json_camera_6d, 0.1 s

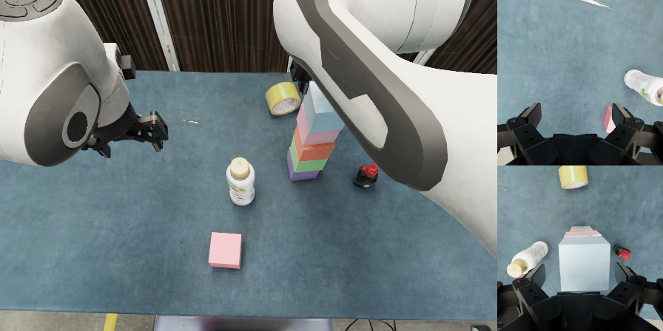R 143 -142 603, 0 39 92, 99 -12 5, 85. L -213 -30 623, 0 39 92, 99 -13 6, 85. Camera 869, 0 -38 -92
{"right": {"position": [0.143, -0.142, 0.603], "rotation": [-0.132, -0.913, 0.386, 0.991, -0.122, 0.051], "gripper": 0.085}, "left": {"position": [-0.213, -0.030, 0.623], "rotation": [-0.140, -0.912, 0.385, 0.990, -0.128, 0.058], "gripper": 0.085}}

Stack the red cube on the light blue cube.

{"right": {"position": [0.109, -0.110, 0.563], "rotation": [-0.137, -0.908, 0.395, 0.991, -0.125, 0.054], "gripper": 0.085}, "left": {"position": [-0.213, -0.030, 0.623], "rotation": [-0.140, -0.912, 0.385, 0.990, -0.128, 0.057], "gripper": 0.085}}
